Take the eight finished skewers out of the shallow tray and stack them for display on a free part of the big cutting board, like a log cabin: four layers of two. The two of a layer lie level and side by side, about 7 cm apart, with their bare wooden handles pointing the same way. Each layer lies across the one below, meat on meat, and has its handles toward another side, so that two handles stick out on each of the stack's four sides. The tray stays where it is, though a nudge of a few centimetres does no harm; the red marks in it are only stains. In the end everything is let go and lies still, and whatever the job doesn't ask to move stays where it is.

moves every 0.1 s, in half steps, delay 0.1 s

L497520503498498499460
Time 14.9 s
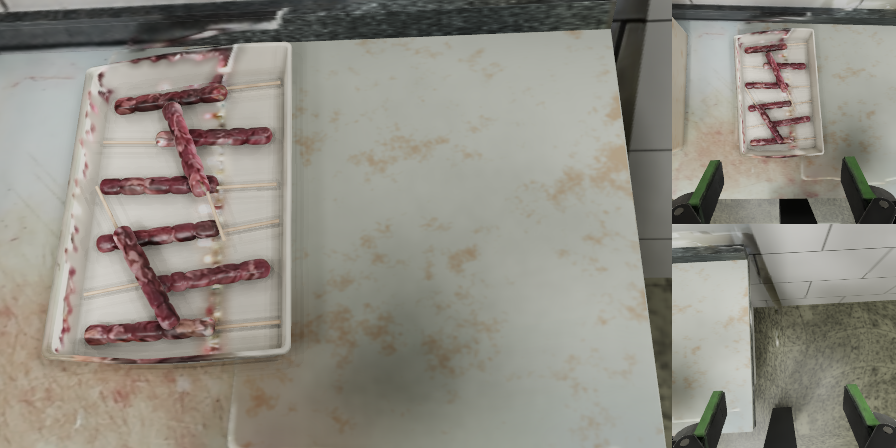C560 R587579338501588548600501495091e566536190 L428582346504588547600496499091e440535196

L497542505496496501460
L493570511494492500460
L490590516492488500467
L488586515494488500478
L487590517493486502488
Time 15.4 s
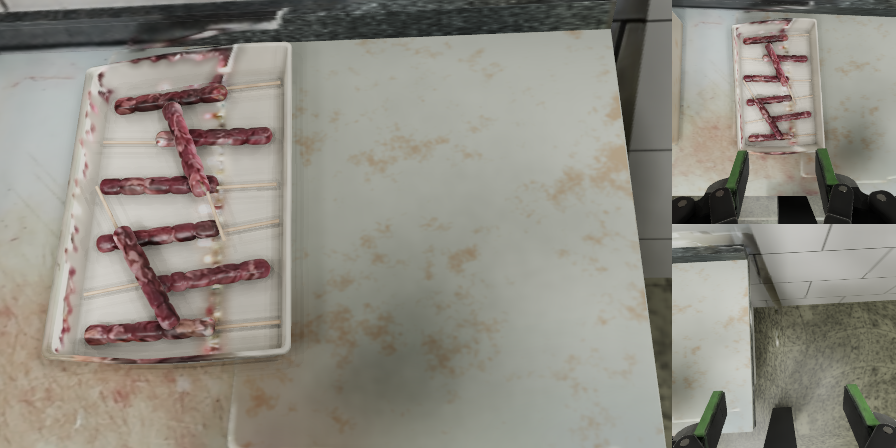C560 R587579338501588548600501495091e566536190 L427591346503590544600496501050e440533199

L487590519493484502500
L487596519491482504500
L488576515493486504500
L488578515491486504500
L487582517491484504500
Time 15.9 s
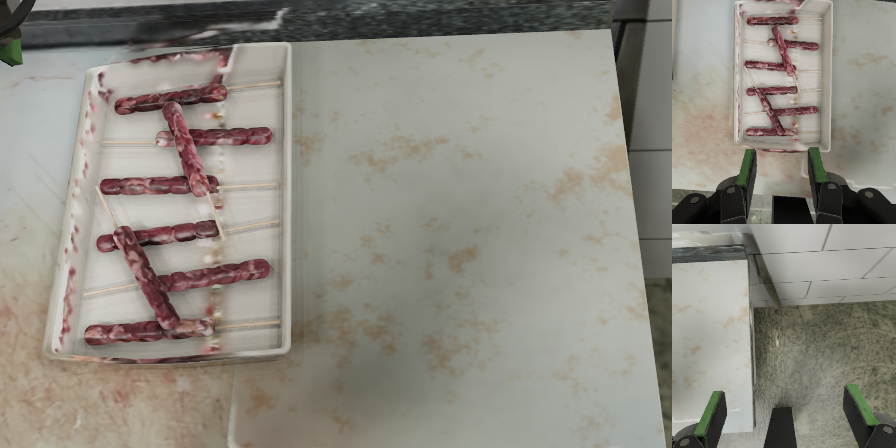C560 R587579338501588548600501495091e566536190 L426606348501592538600496508044e441525208

L485592519491482504500
L488576515493486502500
L488580515491486502500
L487584517491484502500
L487594519489482501500
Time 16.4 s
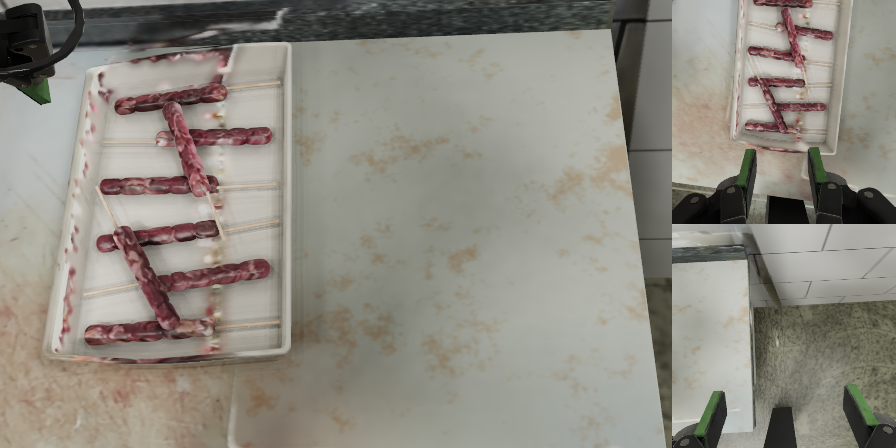C560 R587579338501588548600501495091e566536190 L425620350498595532599496516044e442518220

L488576515491486502500
L490580516489486501500
L489582518489484501500
L487590524489482501500
L487570524491486502500
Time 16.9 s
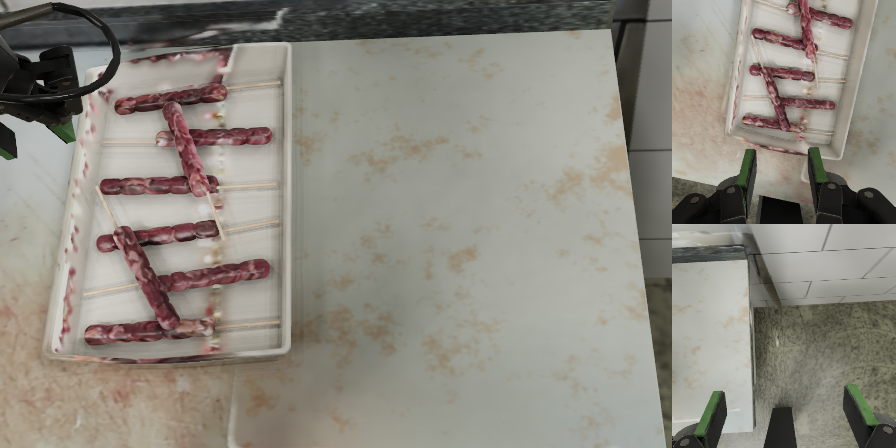C560 R587579338501588548600501495091e566536190 L423635351497597525597497525044e441512237

L489576526490486499500
L489582526490484499500
L488592528490484499500
L491574525492486500500
L491580525492486500500
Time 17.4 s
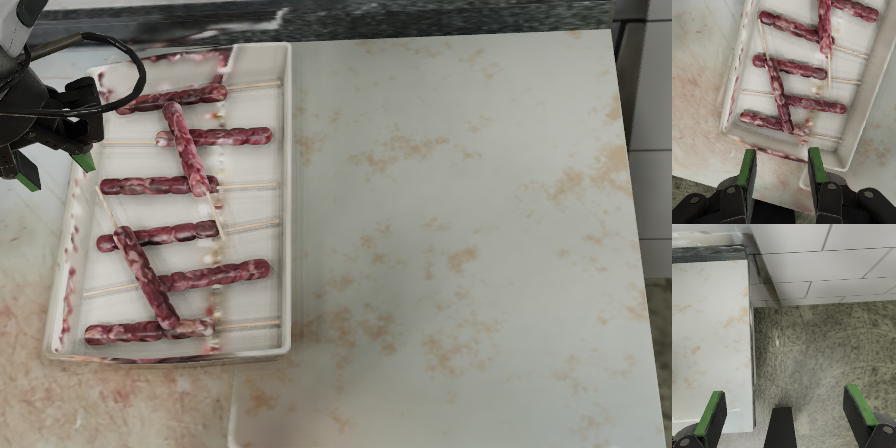C560 R587579338501588548600501495091e566536190 L422649352496598517594498533044e439509257

L491584527490486497500
L491594527490484497500
L493576525492488498500
L493580525492488498500
L495584526492488498500
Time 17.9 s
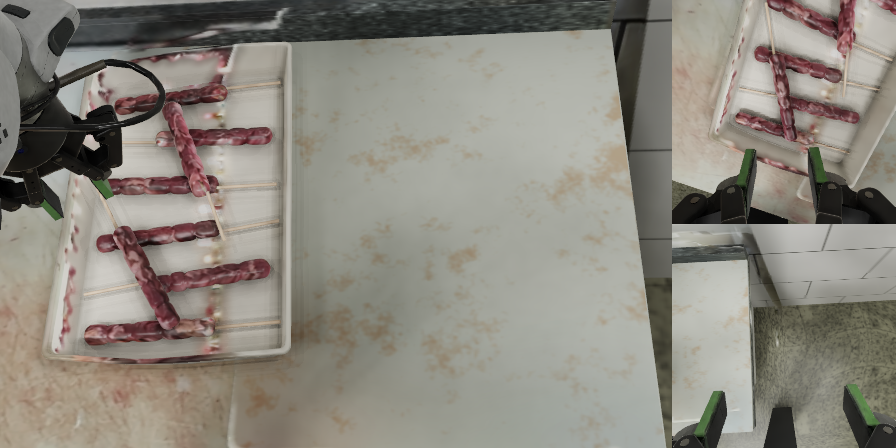C560 R587579338501588548600501495091e566536190 L420664354496599509592500540044e435512277

L493594525493486496500
L494576523497488497500
L490582520497488497500
L490586520495486497500
L490582520494488498500
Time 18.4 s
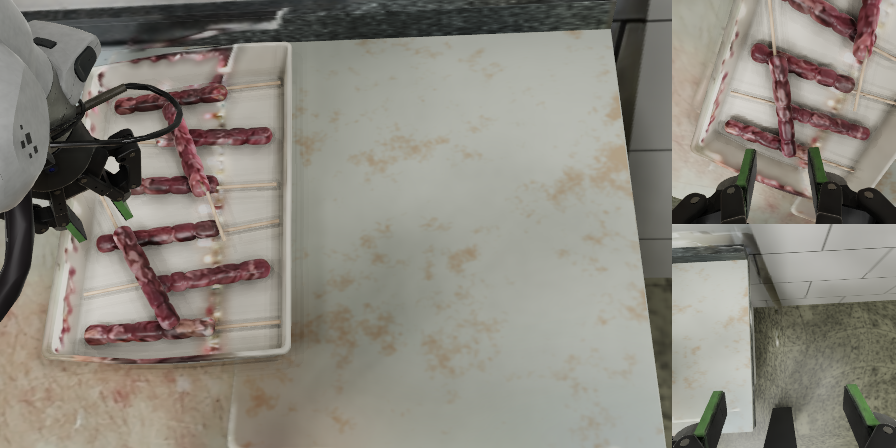C560 R587579338501588548600501495091e566536190 L420678356498600504589500546044e431519293

L493580519496488499500
L495572519499490498500
L497562518499490498500
L498542516501492498500
L498532516502494501500
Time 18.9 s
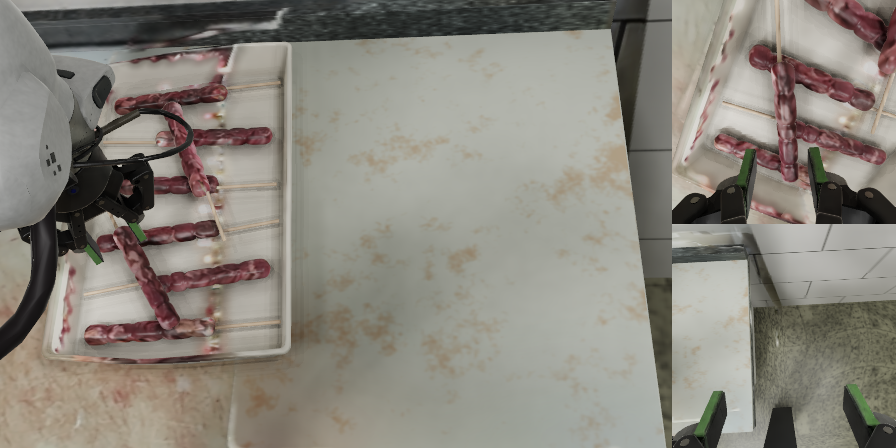C560 R587579338501588548600501495091e566536190 L419692357500600498587501550044e427527307

L498526514504494501500
L499524512504494501500
L499522510504494501500
L500516508
L500514508
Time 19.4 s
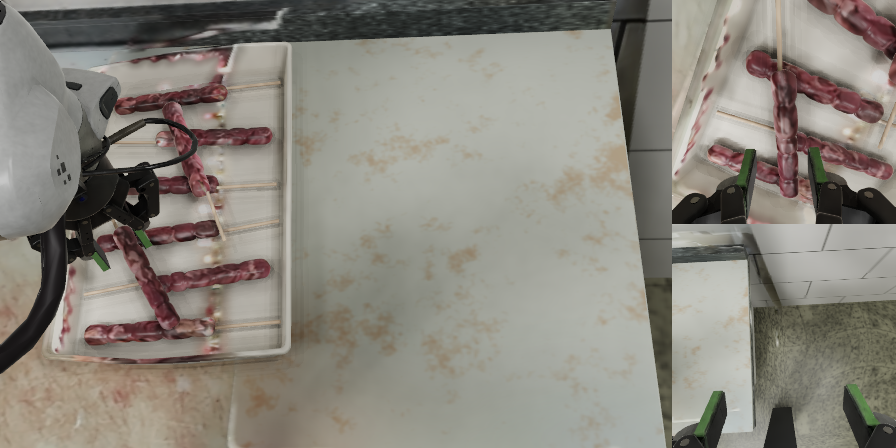C560 R587579338501588548600501495091e566536190 L419696357500600498586501551044e426531311

L500516508
L502516509
L502514509
L502510509
L501504511
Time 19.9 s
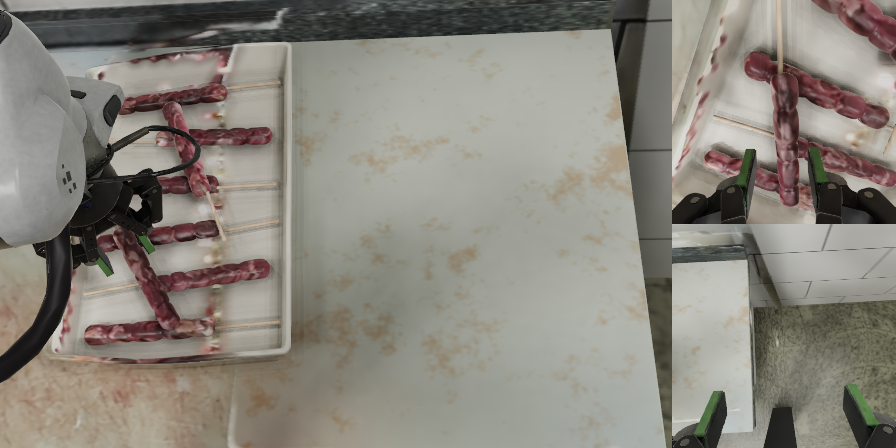C560 R587579338501588548600501495091e566536190 L418699357500600498586501551044e426533313

L501500511
L501498511
L500498508
L501498504
hold
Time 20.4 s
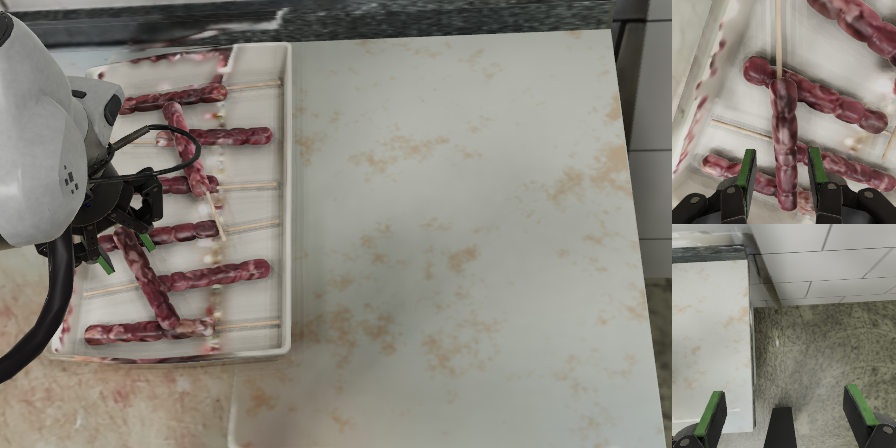C560 R587579338501588548600501495091e566536190 L418699358500600499585501552044e426534313

hold
hold
hold
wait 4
L503514497
L503526495
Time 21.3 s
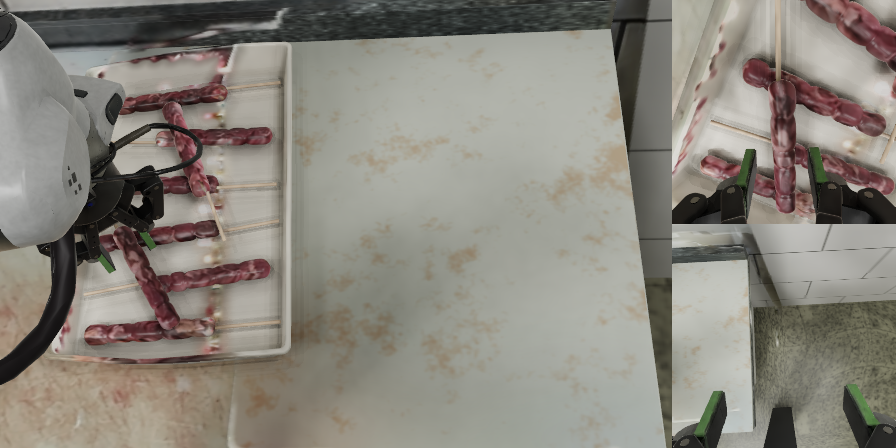C560 R587579338501588548600501495091e566536190 L418699359499600500585501553044e427534314

L503532497
L503536497
L501532502
L500528508
L499526512
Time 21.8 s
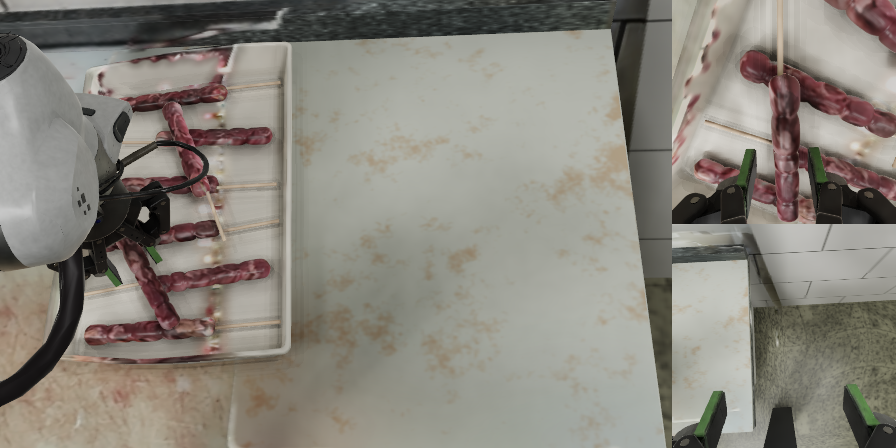C560 R587579338501588548600501495091e566536190 L419704356499600500585501553044e426538317

L499524512
L499524512
L499524512
L499518512
L499512512
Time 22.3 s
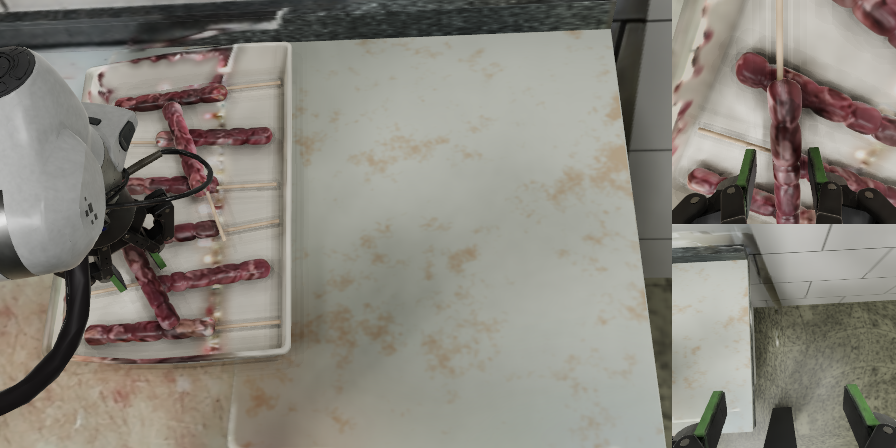C560 R587579338501588548600501495091e566536190 L419707356499600500585501553044e426540319

L499508512
L499504512
L500504508
L499504504
hold
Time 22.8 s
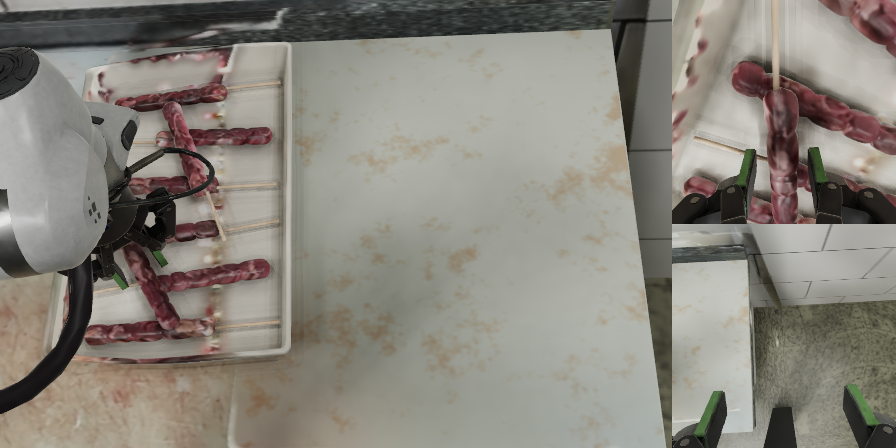C560 R587579338501588548600501495091e566536190 L419708358499600500585500552044e426542320

hold
hold
hold
hold
L501498498498500499460
L501496498498500499460
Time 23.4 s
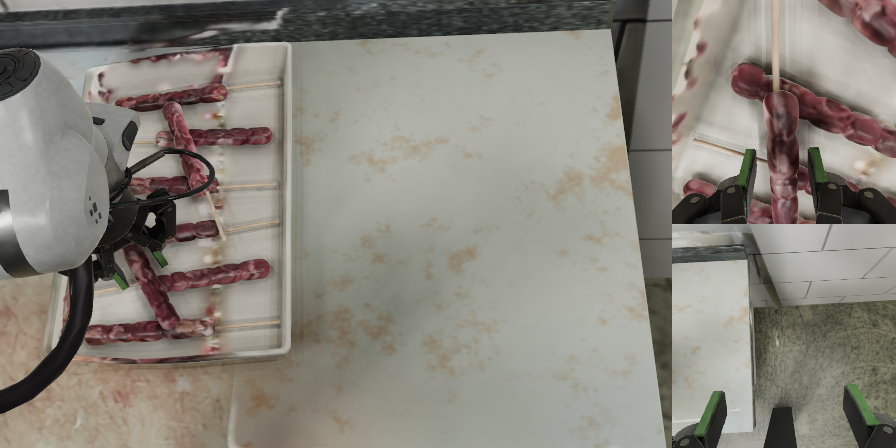C560 R587579338501588548600501495091e566536190 L419709358499600500585501553043e426542321

L501496498498500499460
L501496498498500499470
L501496498498500499479
L501496498498500499480
L501476498498500499481
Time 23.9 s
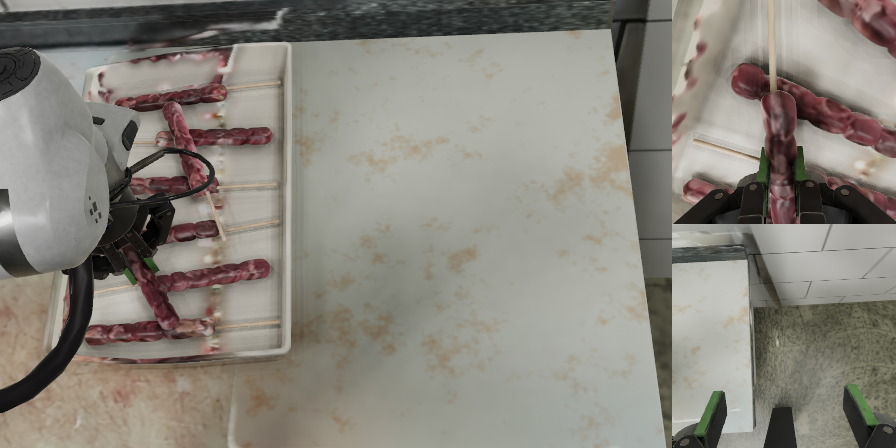C560 R587579338501588548600501495091e566536190 L419709358499600500585501553020e426542320

L501456498500500500481
L508422502501494498490
L514392502501490498490
L540392506501484498490
L564402509502480499490
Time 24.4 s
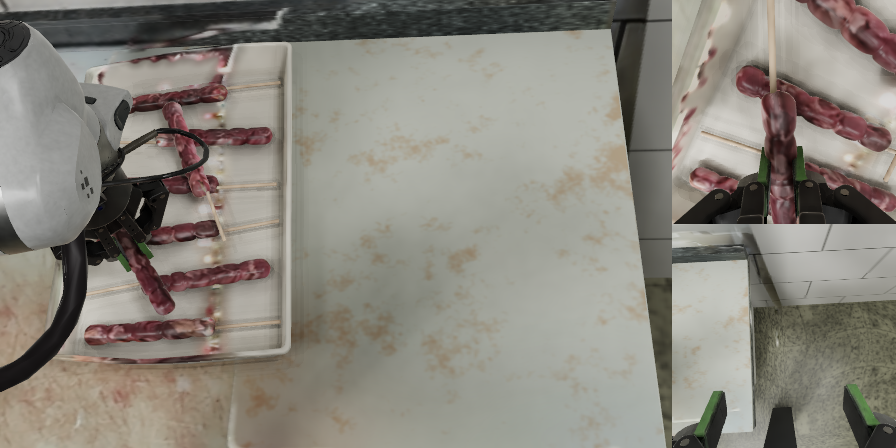C560 R587579338501588548600501495091e566536190 L419702360499600499583501555019e428537317

L584420512502478501490
L569448504500484500490
L571466506500482500490
L565478511500478500490
L571482519500474500490
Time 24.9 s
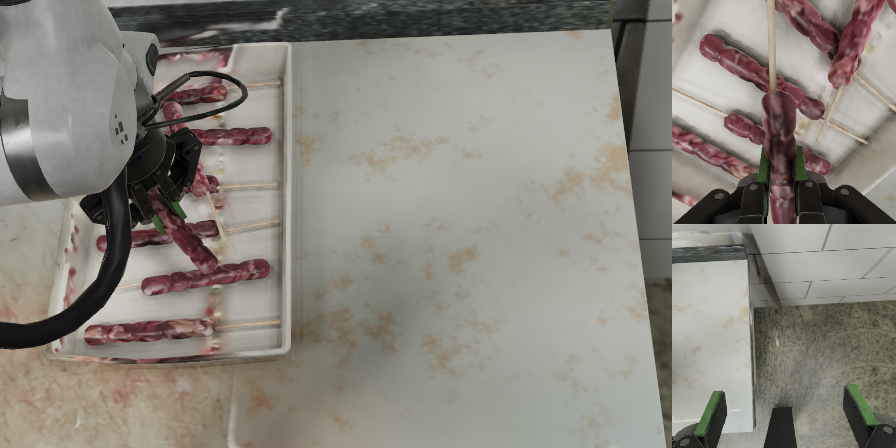C560 R587579338501588548600501495091e566536190 L433691364500600499576500565019e436529309

L556486517502480501490
L559486526501478502490
L563490529501476502490
L573492536501472502490
L558494530502478501490
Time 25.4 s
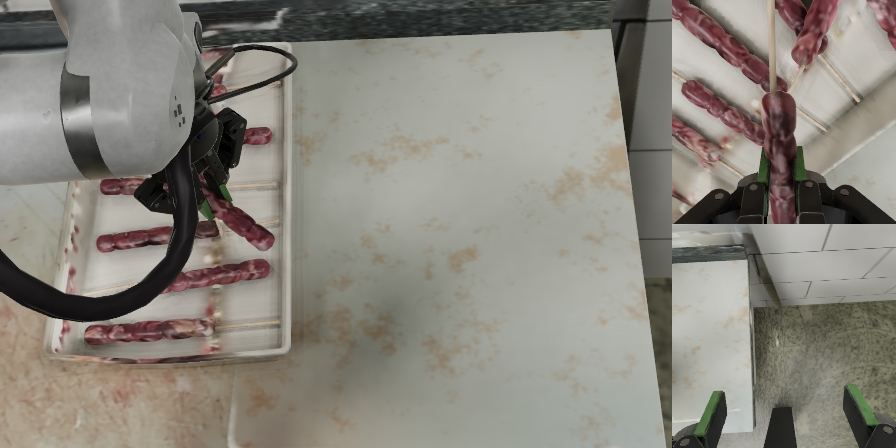C560 R587579338501588548600501495091e566536190 L446689367500600499565501576019e444528309

L560498531502476501490
L562504533500474500490
L570506539499470502490
L555508535499478502490
L559510536501476502490
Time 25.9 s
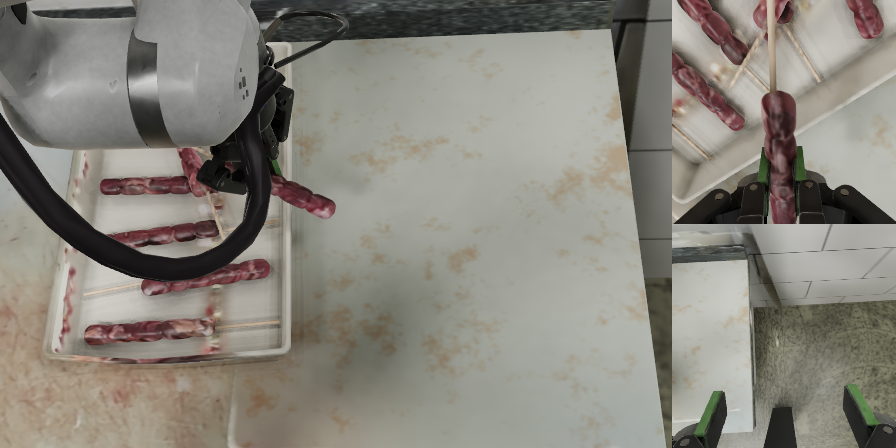C560 R587579338501588548600501495091e566536190 L461688373500600499551501586019e452529308

L562510539501474502490
L570510541501470502490
L555510535501478502490
L558512538502476501490
L560514539502474501490
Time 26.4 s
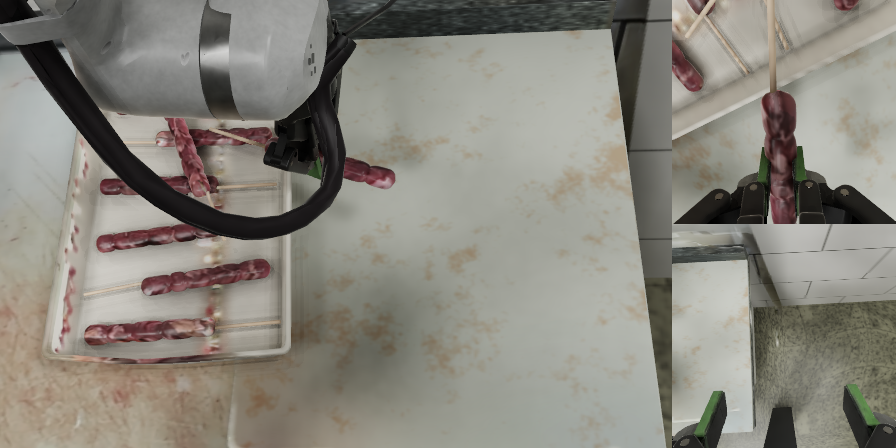C560 R587579338501588548600501495091e566536190 L473688377500600499538501592019e460532309

L569514545499470502490
L552514537499478502490
L558522540501478502490
L559530541501476502490
L567536545501472502490
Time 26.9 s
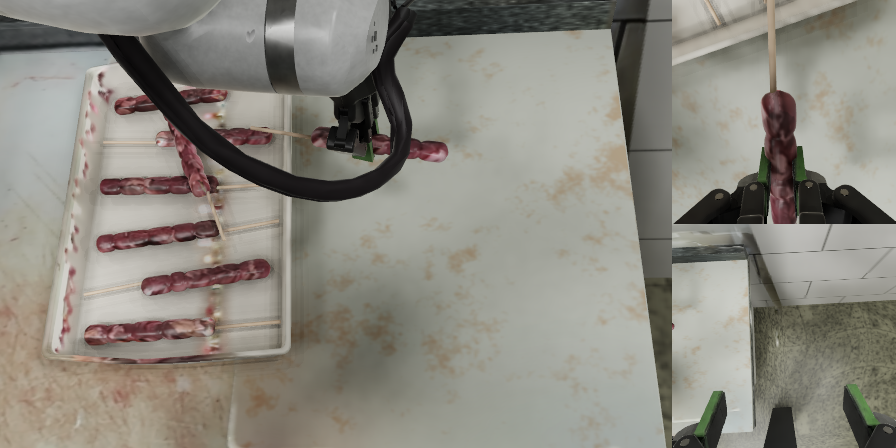C560 R587579338501588548600501495091e566536190 L486688382501600499523501597019e466536310

L550532538501478502490
L547548540501480502490
L542560538501478502490
L538564537501478502490
L529570532501482502490
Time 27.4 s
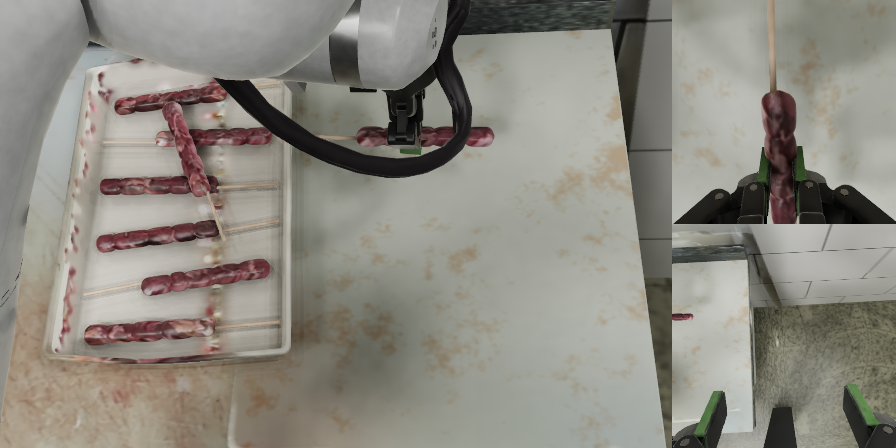C560 R587579338501588548600501495091e566536190 L498694386501600499509501600019e474543313

L518568527501484502490
L508562525501486502490
L500546523503490503490
L496540522503492503490
L495534519504494501490
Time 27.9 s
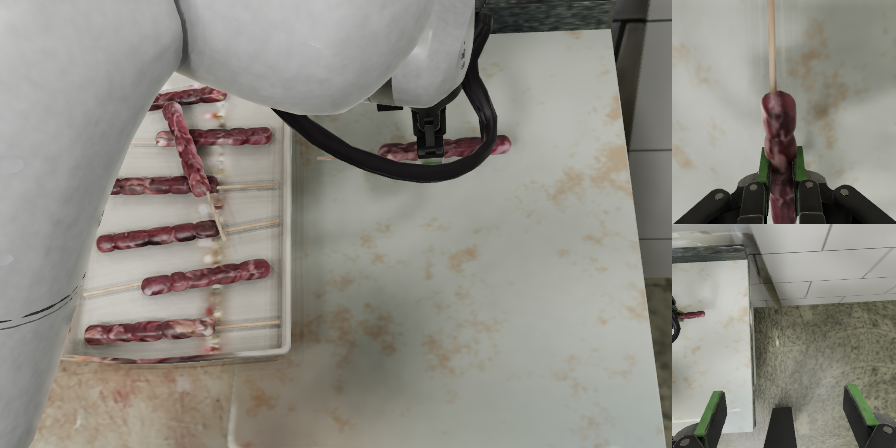C560 R587579338501588548600501495091e566536190 L503703388500600498500502600019e478551316

L493532517504494501490
L491532516504494501490
L491526516504496501490
L491526516
L492526514
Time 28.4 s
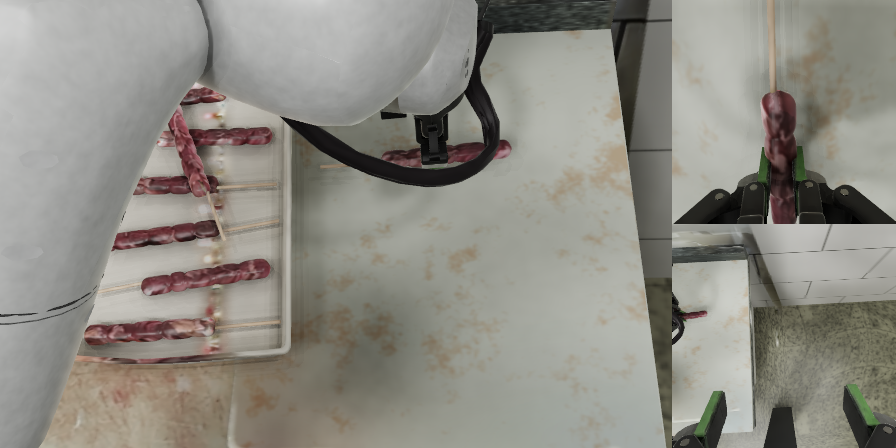C560 R587579338501588548600501495091e566536190 L503707388500600497497503600019e479555317

L492528514
L492526514
L492520514506500502490
L494516515506500500490
L494512515506500500490
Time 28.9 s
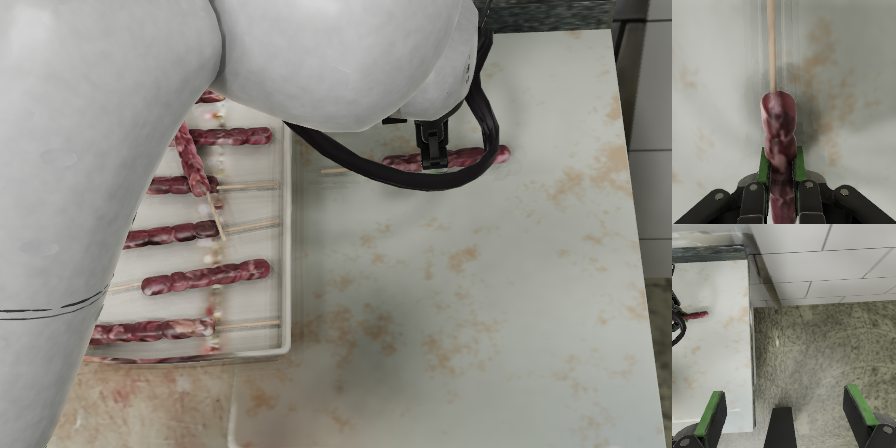C560 R587579338501588548600501495091e566536190 L503710388500600497497503600019e480557318

L492512514506500500490
L492512514506500500490
L493510512
L494508509
L494504507
